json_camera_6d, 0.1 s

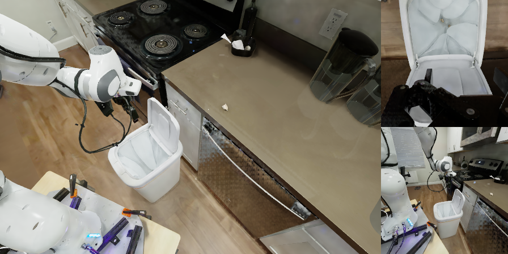R -274 -51 899, 2 57 82, -63 -63 45, 88. Camera 679, 0 -56 -83
{"arm": {"position": [-0.274, -0.051, 0.899], "rotation": [-0.777, 0.529, -0.341, -0.628, -0.632, 0.453], "gripper": 0.088}}

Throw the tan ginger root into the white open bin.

{"arm": {"position": [-0.277, -0.048, 0.902], "rotation": [-0.776, 0.522, -0.353, -0.631, -0.640, 0.439], "gripper": 0.087}}
